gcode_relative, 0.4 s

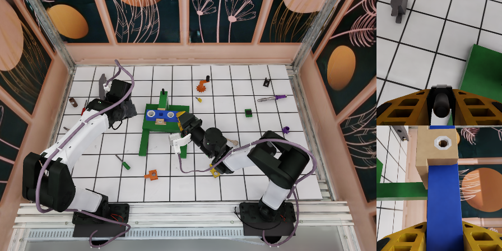R 314 18 186, 75 66 1, 0 -1 100, 24. L 356 232 173, 58 11 -80, 28 -96 7, 17. Camera -167 -5 967, 49 -1 -87, -1 -100 1

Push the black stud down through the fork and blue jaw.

T1 G91 G1 X0.0 Y0.0 Z0.0 A0.0 B0.0 C0.0 S0.0
T2 G91 G1 X-24.0 Y-48.7 Z66.6 A0.8 B1.2 C-8.1 S0.0
